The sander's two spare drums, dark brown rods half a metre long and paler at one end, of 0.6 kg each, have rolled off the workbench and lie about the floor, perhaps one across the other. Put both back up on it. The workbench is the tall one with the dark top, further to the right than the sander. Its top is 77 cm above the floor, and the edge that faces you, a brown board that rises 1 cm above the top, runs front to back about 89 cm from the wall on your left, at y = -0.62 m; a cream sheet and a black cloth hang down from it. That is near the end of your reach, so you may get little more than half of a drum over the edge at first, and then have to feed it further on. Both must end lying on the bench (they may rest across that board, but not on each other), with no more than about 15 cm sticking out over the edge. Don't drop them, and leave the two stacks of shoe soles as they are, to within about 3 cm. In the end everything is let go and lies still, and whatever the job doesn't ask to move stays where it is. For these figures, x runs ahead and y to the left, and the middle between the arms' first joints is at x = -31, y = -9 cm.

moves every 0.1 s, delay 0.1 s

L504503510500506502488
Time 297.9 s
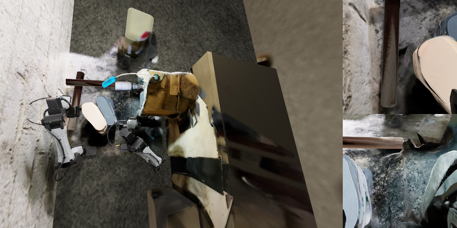C564 R525759299497554584600498505098 L429761312497588547600500505098

L507507521500513504488
L512512534501521507494
L516514542502527509500
L521517544502531510500
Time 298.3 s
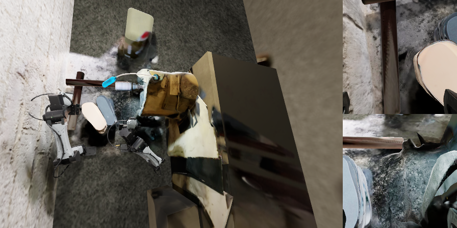C564 R525759299497554584600498505098 L431764322499588547599506491087

L523519545502534511500
L525519546503535511500
L526519546504536511500
L527517547505536512500
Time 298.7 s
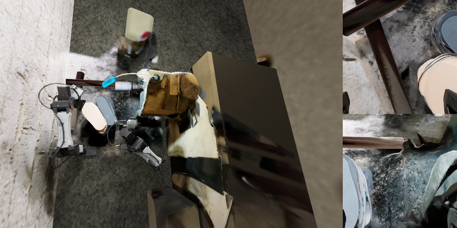C564 R525759299497554584600498505098 L436773337505589545590515459087

L527516547506537512500
L528516547507537511500
L528517546508537511500
L530520545508537511500
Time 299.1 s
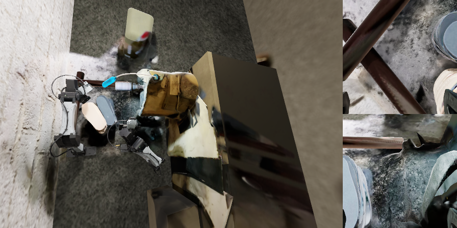C564 R525759299497554584600498505098 L443782353511589545568526432087

L531521545508537511500
L532524544509537511500
L532526545510536511500
L532530541509533510500
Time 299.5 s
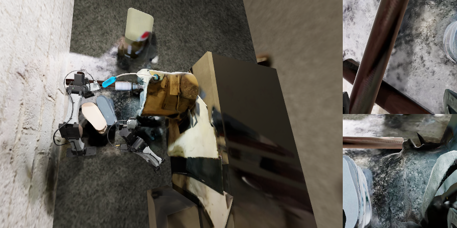C564 R525759299497554584600498505098 L452794369517588545534538414087

L531533539508530508500
L526531531506522505500
L521528525505514503500
L515513516504508501500
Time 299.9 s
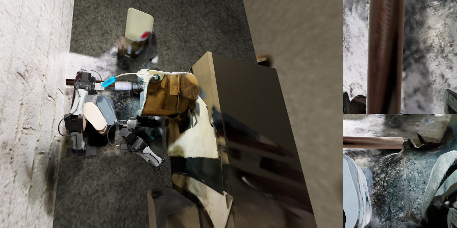C564 R525759299497554584600498505098 L458806378520587544514542410086

L511502510503505499500
L508495507503504499500
L507494507503503499500
L507495506503503499500
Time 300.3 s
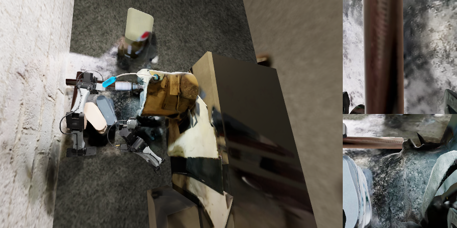C564 R525759299497554584600498505098 L459807379520587544512543410086

L507496506502503499500
L506497504502502499500
L505498503
L503500501
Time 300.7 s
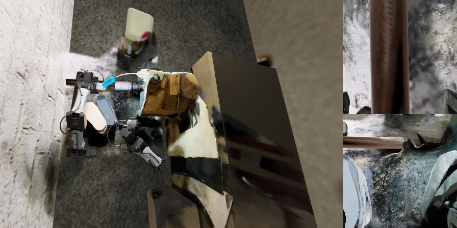C564 R525759299497554584600498505098 L460806381521586546511545411086

hold
hold
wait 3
L501506509
L502512518500500499500
